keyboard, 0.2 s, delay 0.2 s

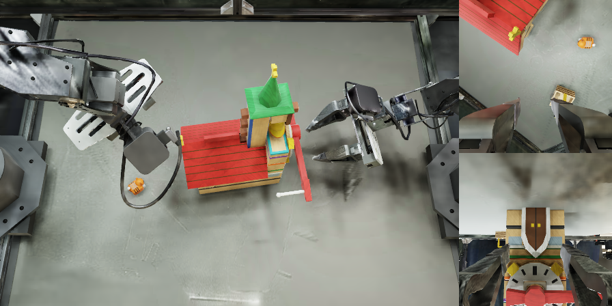R 162 770 341, -86 50 -12, 14 0 -99, 54. L -153 638 334, 11 95 28, -75 27 -60, 33. Camera 839, 0 92 38, 100 0 0

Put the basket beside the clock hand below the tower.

L> a19 f18 w8 i3 e3 j6 x1
